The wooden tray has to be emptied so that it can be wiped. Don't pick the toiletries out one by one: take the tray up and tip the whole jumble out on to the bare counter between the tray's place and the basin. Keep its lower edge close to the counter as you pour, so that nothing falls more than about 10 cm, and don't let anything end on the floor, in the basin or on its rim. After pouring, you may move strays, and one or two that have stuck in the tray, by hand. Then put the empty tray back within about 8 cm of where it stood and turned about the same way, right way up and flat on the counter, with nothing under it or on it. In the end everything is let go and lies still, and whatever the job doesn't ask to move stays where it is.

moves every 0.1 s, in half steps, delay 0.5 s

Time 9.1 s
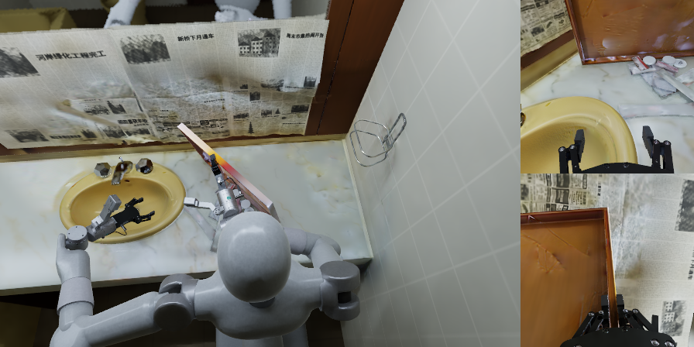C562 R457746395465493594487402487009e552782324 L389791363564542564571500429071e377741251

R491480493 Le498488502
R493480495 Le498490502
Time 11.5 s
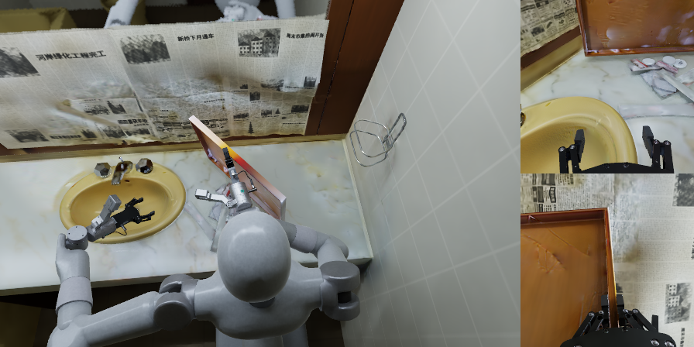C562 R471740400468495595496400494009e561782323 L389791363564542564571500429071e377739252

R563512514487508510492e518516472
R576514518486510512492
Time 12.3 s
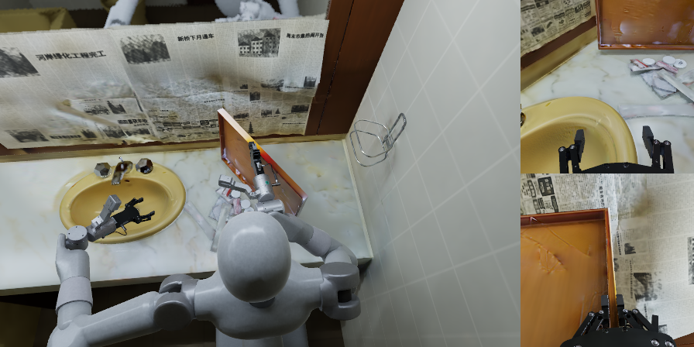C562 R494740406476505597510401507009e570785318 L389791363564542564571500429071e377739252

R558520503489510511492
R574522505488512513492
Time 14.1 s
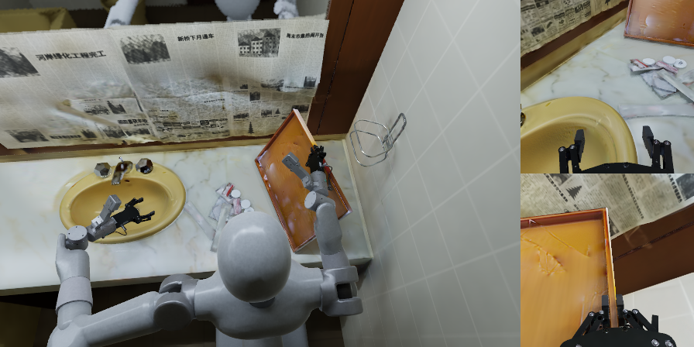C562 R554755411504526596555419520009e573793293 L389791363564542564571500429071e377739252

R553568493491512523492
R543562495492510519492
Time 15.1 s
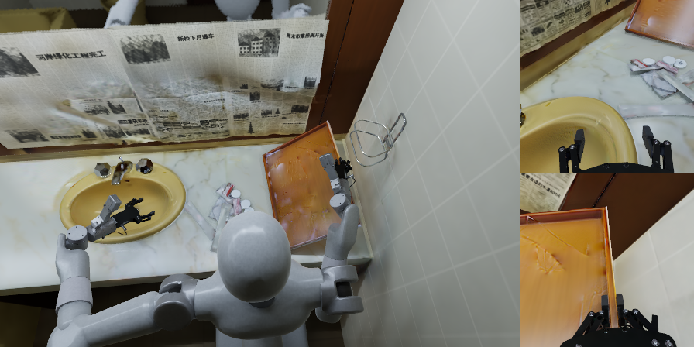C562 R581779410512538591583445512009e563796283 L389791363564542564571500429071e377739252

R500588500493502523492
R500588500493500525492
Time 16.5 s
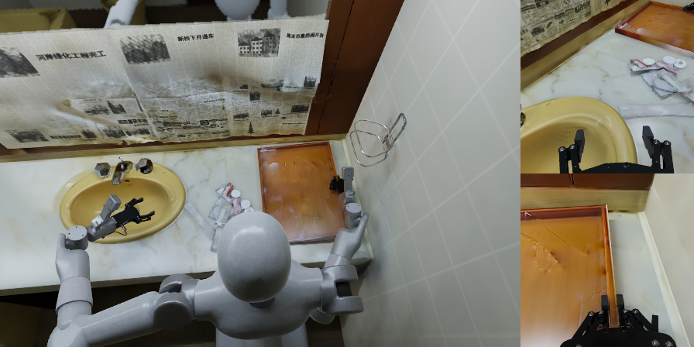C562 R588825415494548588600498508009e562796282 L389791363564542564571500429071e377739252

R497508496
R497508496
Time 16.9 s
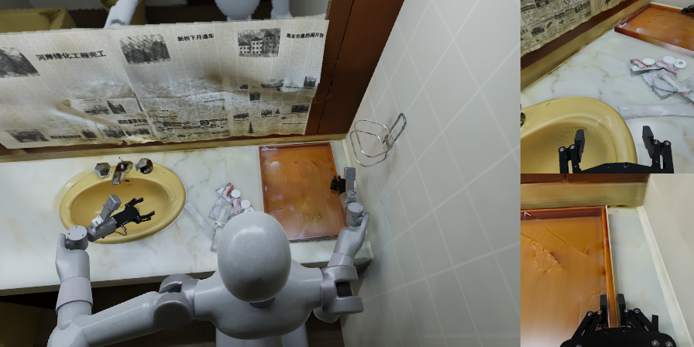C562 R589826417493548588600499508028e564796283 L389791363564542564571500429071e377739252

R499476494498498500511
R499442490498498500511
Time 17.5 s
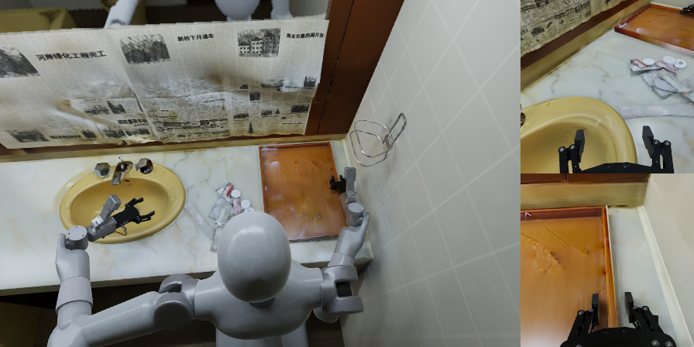C562 R588826416492549587600500509034e565796283 L389791363564542564571500429071e377739252

R501504496
hold
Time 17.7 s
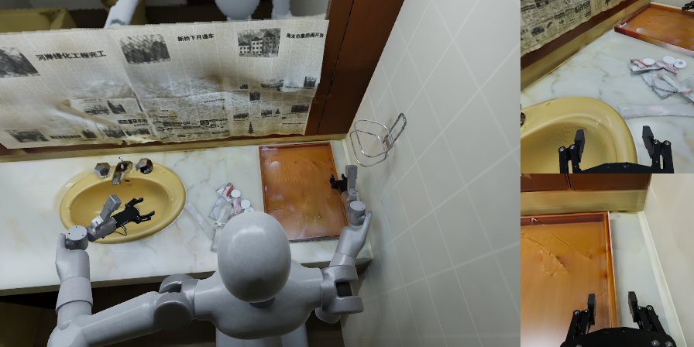C562 R588817414492549587600500509046e566796281 L389791363564542564571500429071e377739252

hold
hold
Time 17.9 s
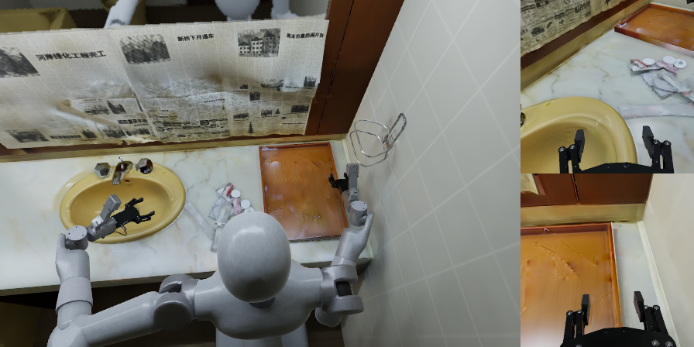C562 R586809411492548588600501509055e566796279 L389791363564542564571500429071e377739252

L526514501493500507460
L552530505486498512460
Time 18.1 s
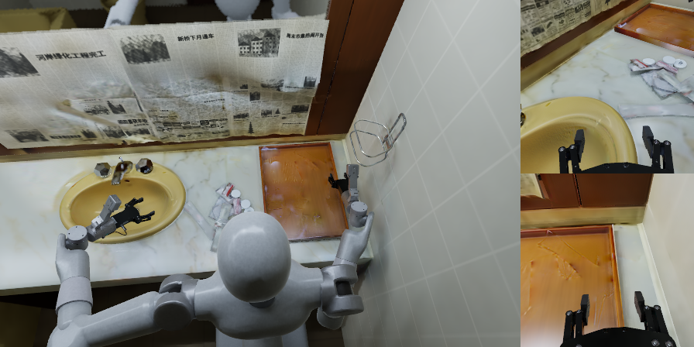C562 R586810410492548587600500509056e567796278 L389791363564542564571500429071e377739252

L564530502486500512460
L562534502484500514460
L562538502482500518472
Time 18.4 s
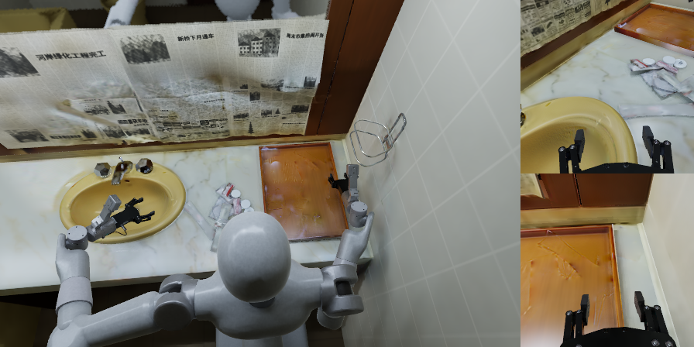C562 R586810410492548587600500509056e567796278 L389791363564542564571500429071e377739251

L552532501484502514488
L550536500484502514500
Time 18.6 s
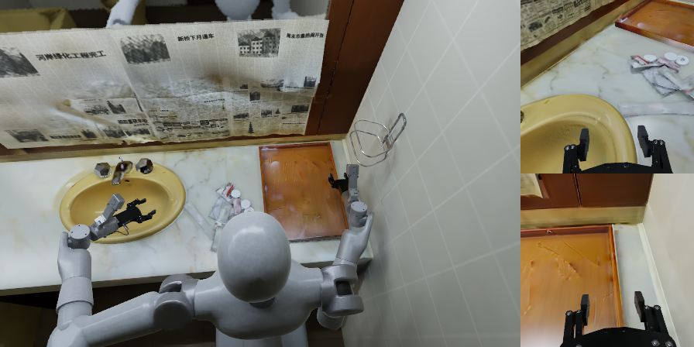C562 R586810411492548587600500509056e567796278 L394793364561548563572500430040e377739251

L552546503479500520500
L542530499484502512500
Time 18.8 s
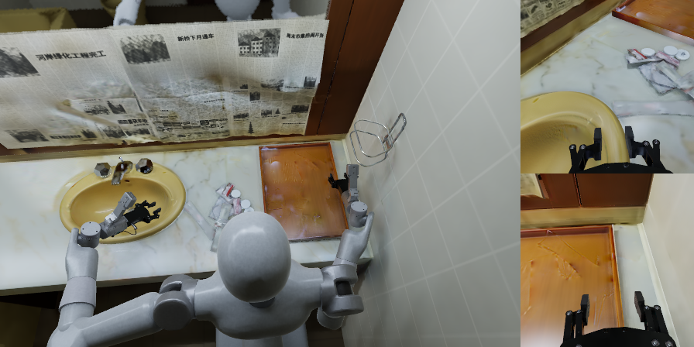C562 R586810411492548587600500509056e567796278 L399797364558555561572500431012e377738251

L536532499484502514500
L534544500479498520500
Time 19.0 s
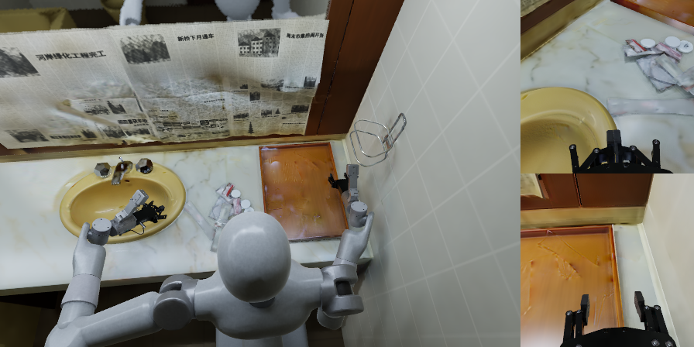C562 R586810411492548587600500509056e567796278 L405800365554562557572500431000e376736252

L531532496486502514500
L521534493486504512500
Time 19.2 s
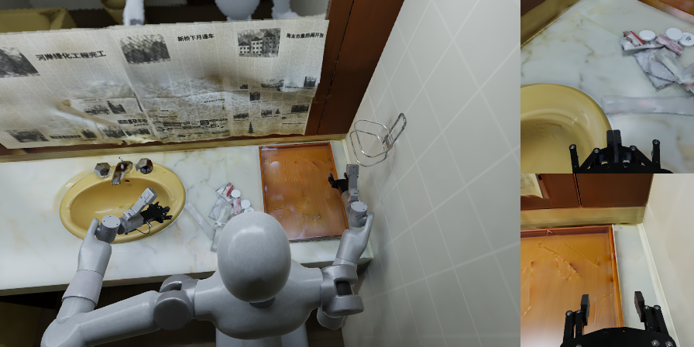C562 R586810411492548587600500509056e567796278 L409805365549569553573500432000e375733255

L519538496484500514500
L519536496484502516500
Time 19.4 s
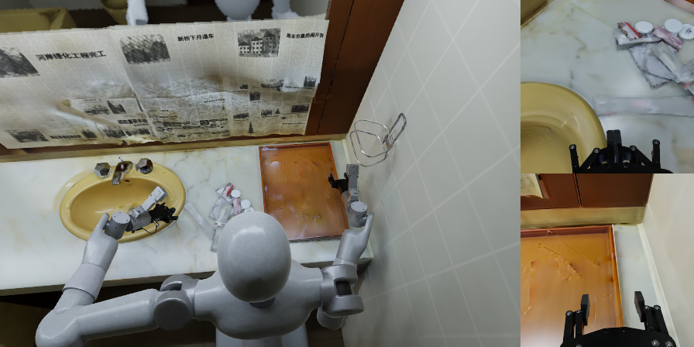C562 R586810411492548587600500509056e567796278 L412808366546573550574500432000e374727261

L513524494489502509500
L509520495491502507500
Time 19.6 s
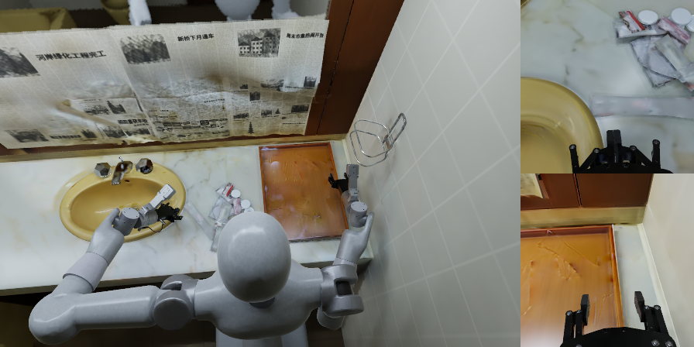C562 R586810411492548587600500509056e567796278 L416811366542579546573501432000e373721268

L504520499493500507500
L504518499493500507500
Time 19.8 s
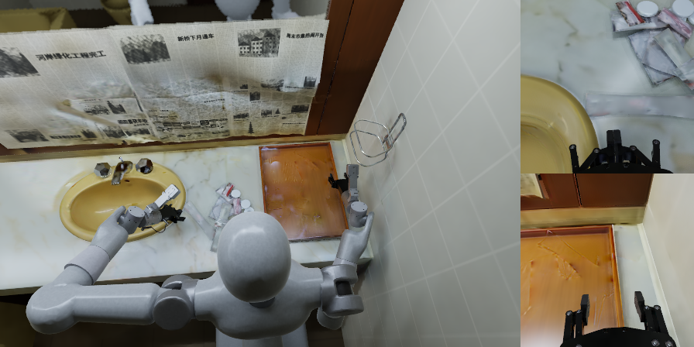C562 R586810411492548587600500509056e567796278 L417815366538583542574500432000e374717275

L502516498493500507500
L502516498493500507500
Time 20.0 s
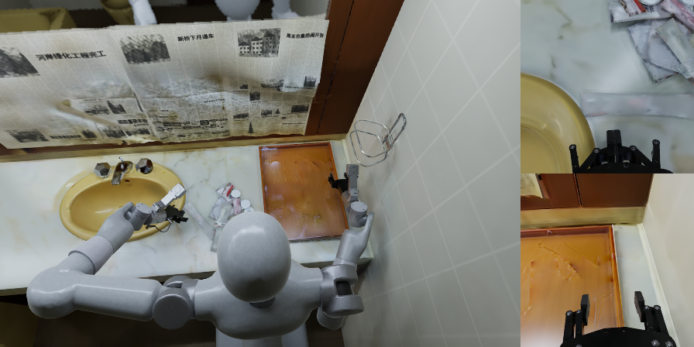C562 R586810411492548587600500509056e567796278 L419817365535586538573500432000e374713280

L502516498493500505500e500512514
L504516499493500505500e499518510
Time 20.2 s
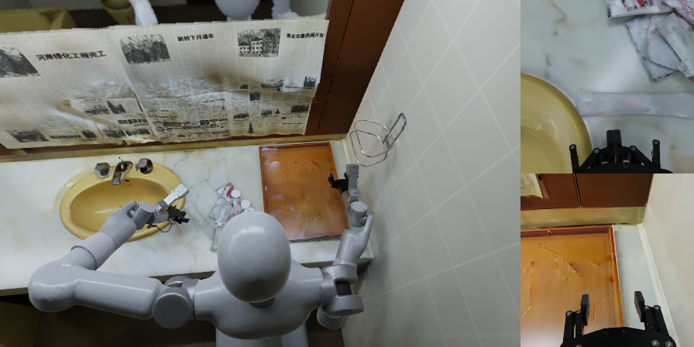C562 R586810411492548587600500509056e567796278 L419819365533587536573500432000e375712284

L504510499
hold
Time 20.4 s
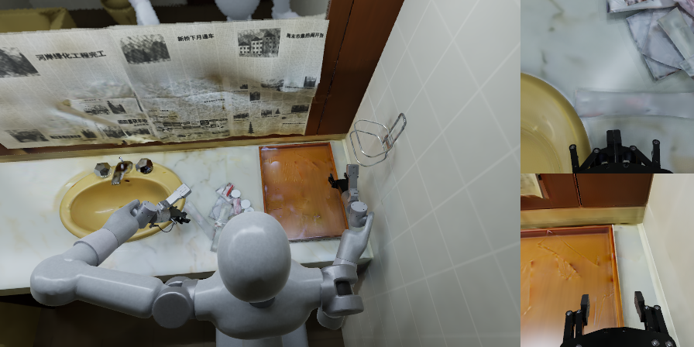C562 R586810411492548587600500509056e567796278 L420821365531589534573500432000e376711286

hold
hold
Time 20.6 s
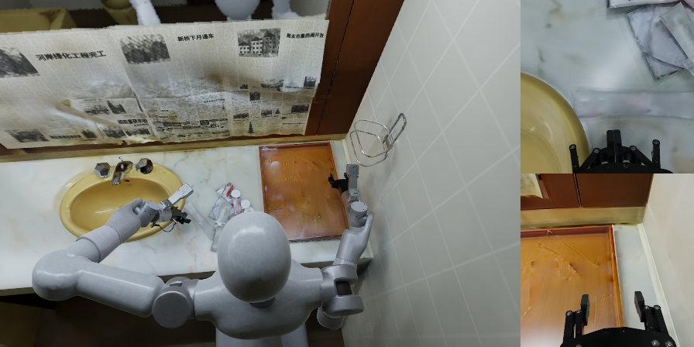C562 R586810411492548587600500509056e567796278 L420822365529590532573501432000e376712288

hold
L498520500
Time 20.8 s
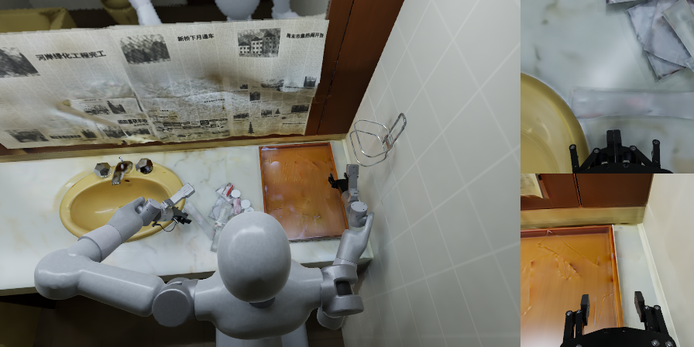C562 R586810411492548587600500509056e567796278 L420823365528591530573500432000e376713289

L498538502
L498538498
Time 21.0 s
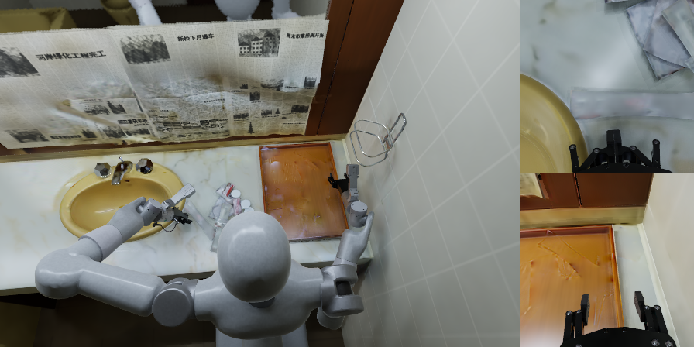C562 R586810411492548587600500509056e567796278 L420824365528591530573500432000e376713290

L501528496
L500518498e498516502
L500512500e498516500
L504506501
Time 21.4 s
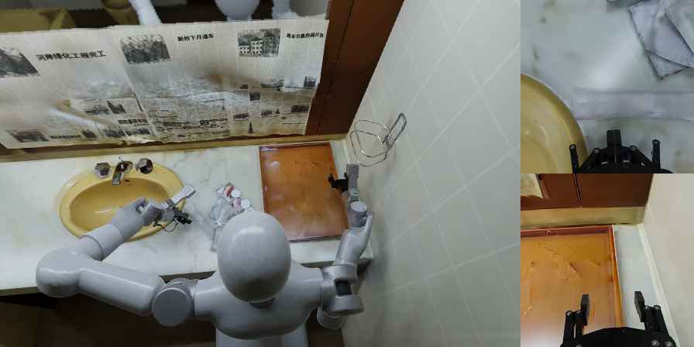C562 R586810411492548587600500509056e567796278 L420827366528591531574500432000e377714291

L510502501
L518502504
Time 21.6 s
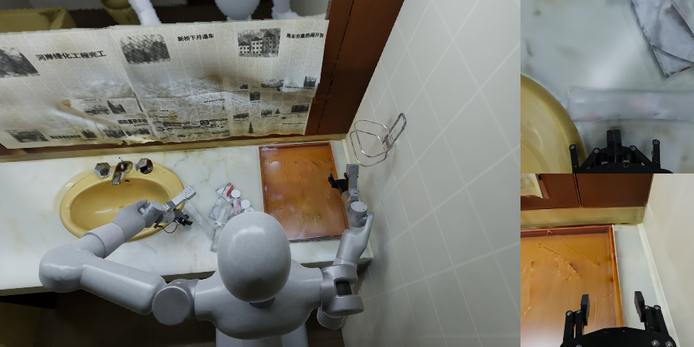C562 R586810411492548587600500509056e567796278 L420830365528591530574500432000e377715293

L522502505
L526502505
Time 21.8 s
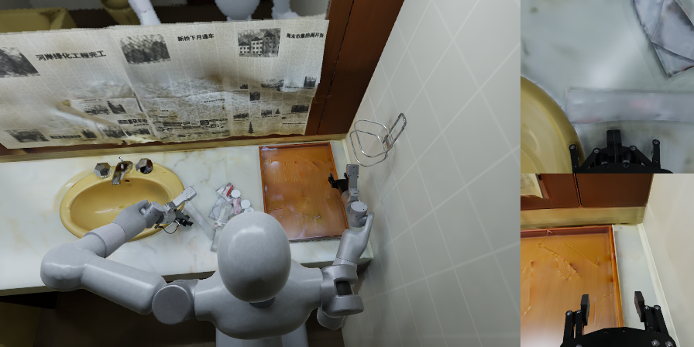C562 R586810411492548587600500509056e567796278 L420831366528591530574500432000e377716293

L526502505
L528502505
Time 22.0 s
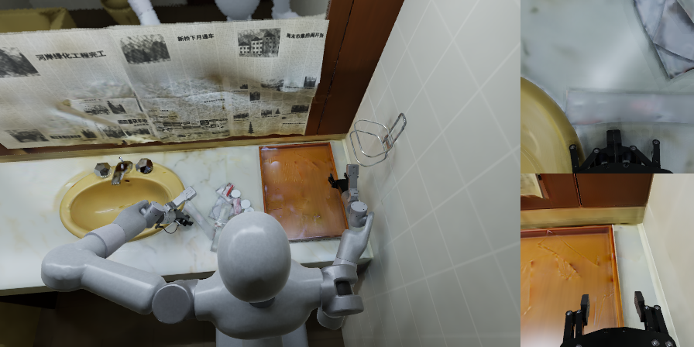C562 R586810411492548587600500509056e567796278 L420831366528591531574500432000e377717294

L528502505
L528502505
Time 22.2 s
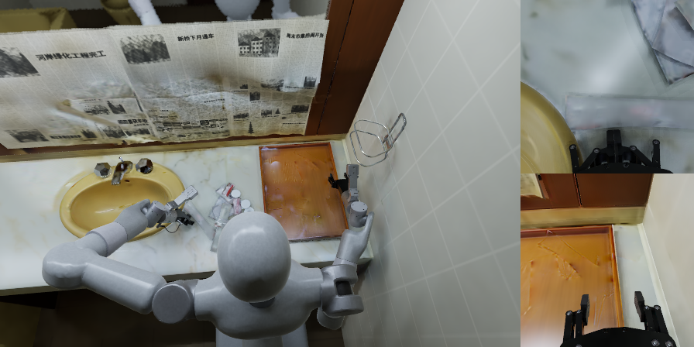C562 R586810411492548587600500509056e567796278 L422831367528591531574500432000e378717295

L526502505
L512500500
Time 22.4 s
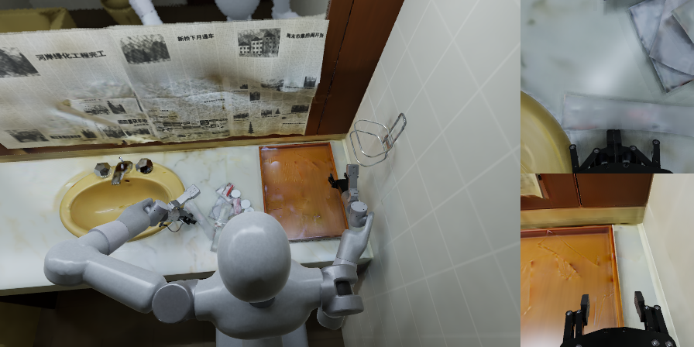C562 R586810411492548587600500509056e567796278 L425831368528591531574500433000e379717297

L501496494
L493470493
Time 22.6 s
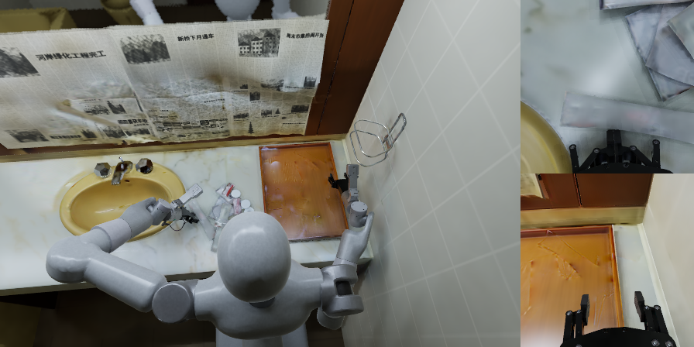C562 R586810411492548587600500509056e567796278 L427831369528591531574501433000e379717299

L489444495
L486412498e476488434
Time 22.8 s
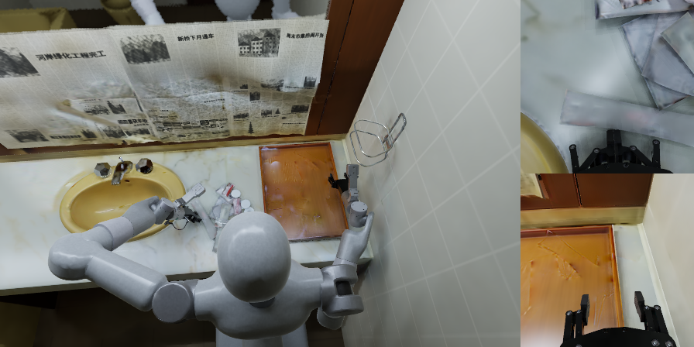C562 R586810411492548587600500509056e567796278 L430831370528591531574500433000e380717301

L484394496e475492424
L492428503
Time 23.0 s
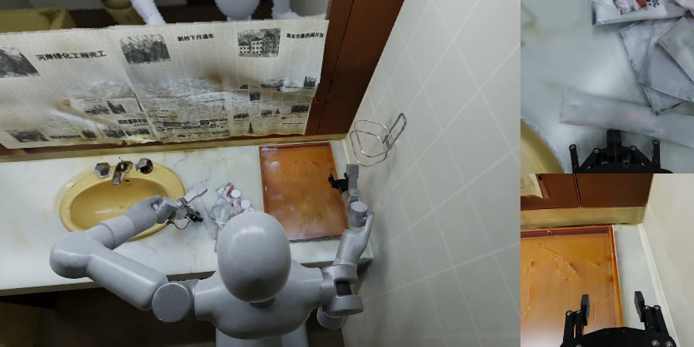C562 R586810411492548587600500509056e567796278 L430831370528591530574500432000e380716300

L499472506
hold
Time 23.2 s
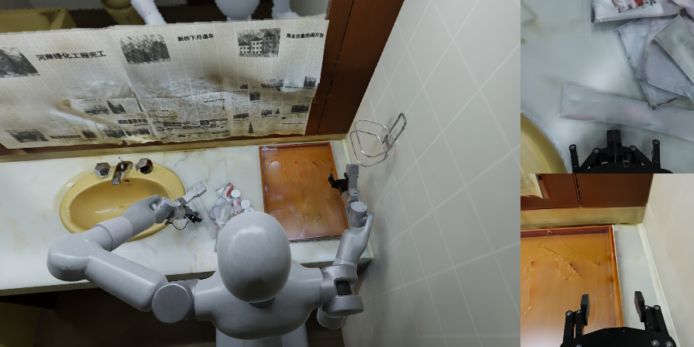C562 R586810411492548587600500509056e567796278 L429826369527591530573500432000e379715296

hold
hold
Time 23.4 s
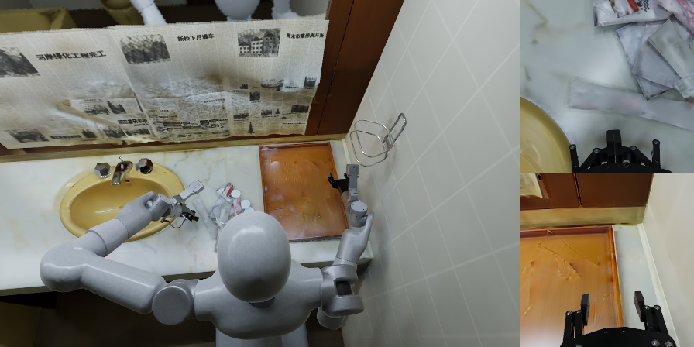C562 R586810411492548587600500509056e567796278 L427816367527592529573500432000e377714291

L491478495500500500540
L481460490500500500540
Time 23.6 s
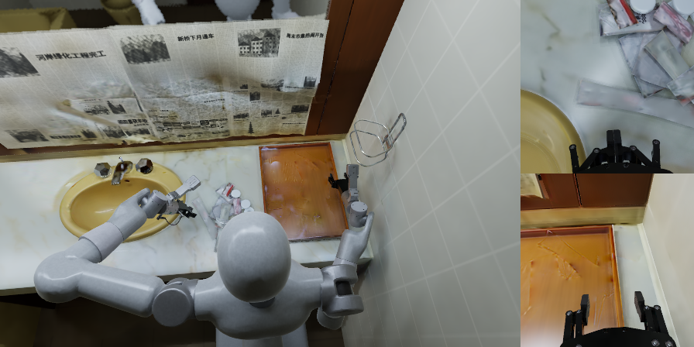C562 R586810411492548587600500509056e567796278 L427813368528591530574500432000e376714288

L477448491500500500540
L477448491500500500540
L477448493502500500530
L477448491502498498517
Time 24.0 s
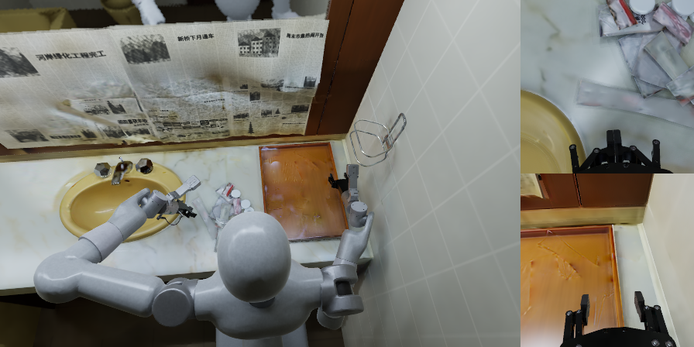C562 R586810411492548587600500509056e567796278 L426812367527591530573500432008e375714286

L488468497502498498505
L498488502
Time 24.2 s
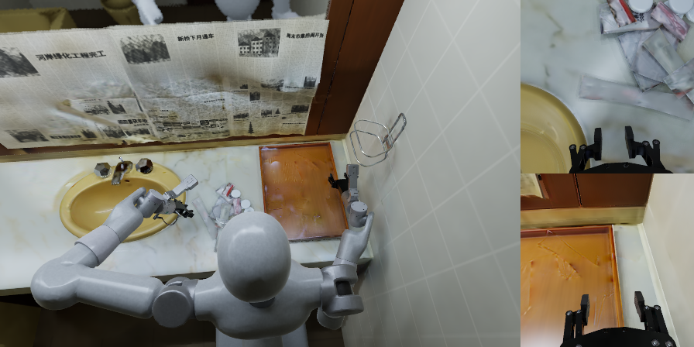C562 R586810411492548587600500509056e567796278 L424807366527592529573500432041e375714282

hold
hold
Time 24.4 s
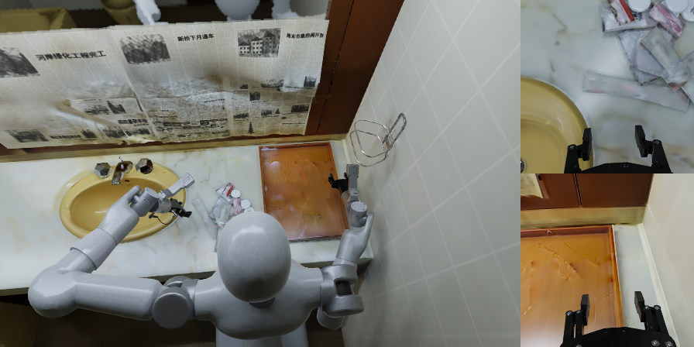C562 R586810411492548587600500509056e567796278 L421802365527592529573500432066e374715278

hold
hold
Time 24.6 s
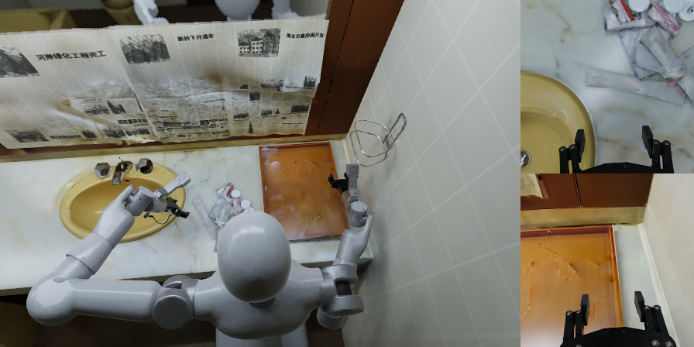C562 R586810411492548587600500509056e567796278 L420798364527591530574500432070e373716275

hold
hold
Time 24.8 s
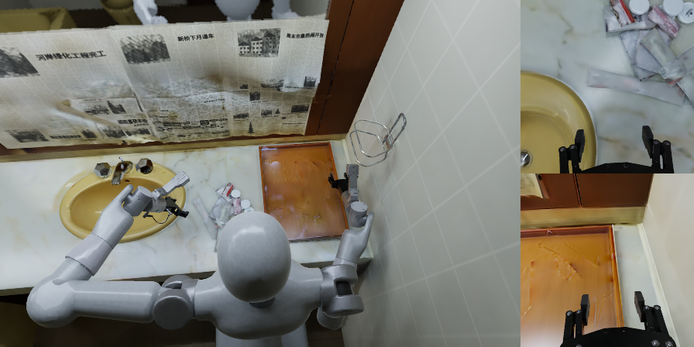C562 R586810411492548587600500509056e567796278 L420798364528591530574500432070e373716274

hold
hold
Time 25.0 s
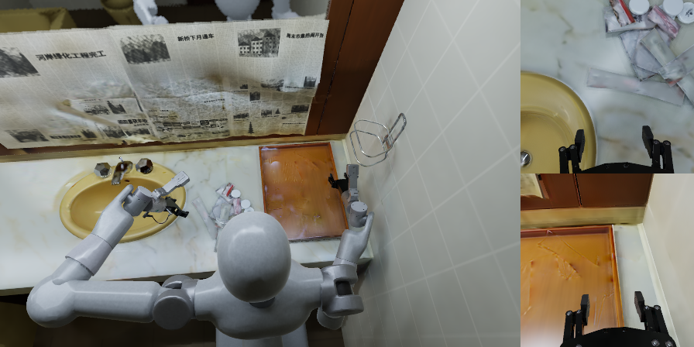C562 R586810411492548587600500509056e567796278 L420798364528591530574500432070e373716274

hold
hold
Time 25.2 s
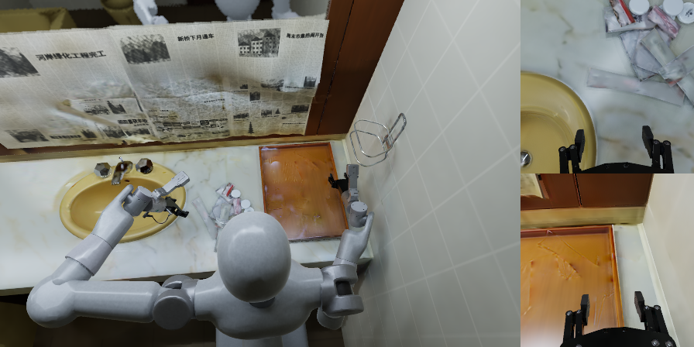C562 R586810411492548587600500509056e567796278 L420798364528591530574500432070e373716274

hold
hold
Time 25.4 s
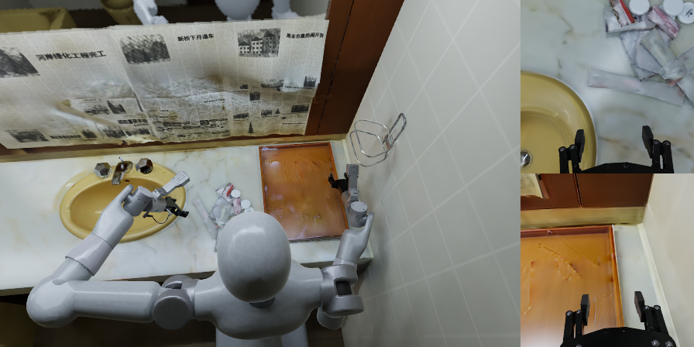C562 R586810411492548587600500509056e567796278 L420798364528591530574500432070e373716274

hold
hold
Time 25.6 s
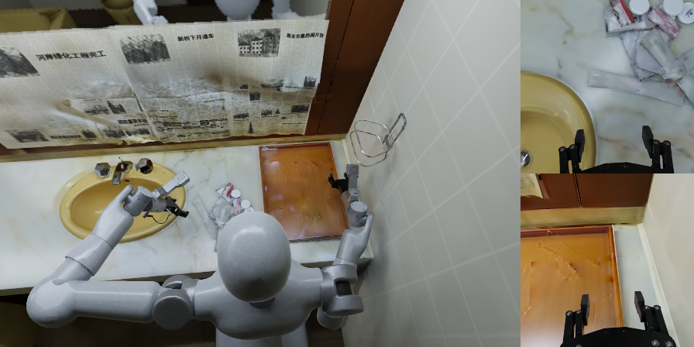C562 R586810411492548587600500509056e567796278 L420798364528591530574500432070e373716274

done
